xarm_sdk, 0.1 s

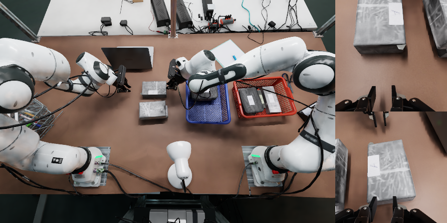R 456 46 92, 0 58 -81, 99 -13 -9, 30. L 458 321 54, -2 -43 -90, -100 2 2, 30. Camera -11 34 933, 32 2 -95, 0 -100 -2
right.set_servo_cartesian([455.6, 45.5, 91.8, -173.5, -35.2, 78.8])
right.set_gripper_position(290)
left.set_servo_cartesian([457.8, 320.7, 54.5, 179.0, -25.8, -90.5])
left.set_gripper_position(285)

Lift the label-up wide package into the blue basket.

right.set_servo_cartesian([458.7, 32.6, 89.9, -178.1, -29.9, 85.8])
right.set_gripper_position(286)
left.set_servo_cartesian([462.9, 308.3, 48.3, 179.6, -26.2, -90.6])
left.set_gripper_position(290)
